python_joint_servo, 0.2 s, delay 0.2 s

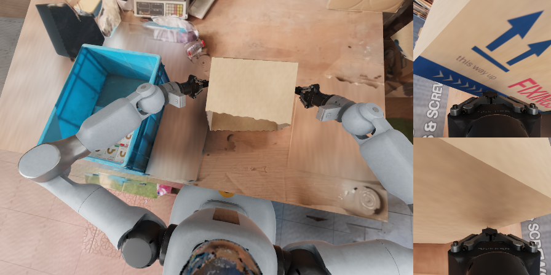R joints -135 -23 93 99 25 2 -28, 615 -205 274, 61 54 -58, 66 5 75, 0. L joints 136 27 -94 -104 -30 3 22, 605 128 270, 60 -60 -54, -66 1 -75, 0. Camera 149 17 1059, 26 11 -96, 16 -98 -7
right.servo_j([-2.352, -0.394, 1.622, 1.723, 0.433, 0.038, -0.489])
right.gripper.move(0.000)
left.servo_j([2.378, 0.465, -1.641, -1.808, -0.530, 0.056, 0.382])
left.gripper.move(0.000)

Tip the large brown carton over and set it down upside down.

right.servo_j([-2.330, -0.098, 1.608, 1.999, 0.322, 0.118, -0.437])
left.servo_j([2.335, 0.247, -1.631, -2.108, -0.420, 0.063, 0.337])
